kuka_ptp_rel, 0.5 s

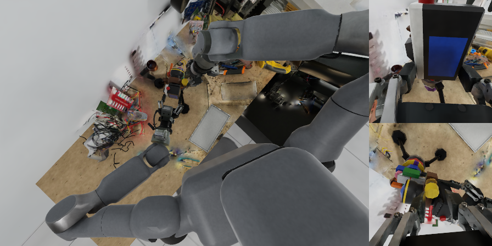R joints -99 -64 70 109 -80 38 28, 410 -18 328, 7 29 -96, -98 20 -2, 37. L joints 14 -24 67 -133 -49 -10 -39, 411 45 243, 80 -55 -23, -56 -83 1, 62. Camera 172 95 1094, 11 -5 -99, -39 -92 0

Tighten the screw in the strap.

R: PTP_REL {A1 -0.11, A2 -4.14, A3 -3.98, A4 -5.87, A5 -17.94, A6 -17.49, A7 18.37}
R: GRIP(36.6)
L: GRIP(21.7)
